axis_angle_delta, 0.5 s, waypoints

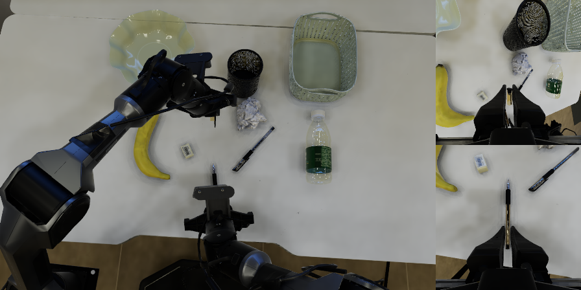R 204 3 22, 44 10 -89, 21 -98 0, 8. L 404 37 122, 15 -31 -94, 1 -95 32, 9. Camera 104 -9 863, 29 3 -96, 12 -99 0

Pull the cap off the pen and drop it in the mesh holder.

right position: -0.1 0.1 -0.4; rotation: 0.55 0.13 0.83 0.4; gripper: 2.6
left position: 4.4 -1.6 6.1; rotation: 0.08 -0.89 -0.44 24.3; gripper: 0.0
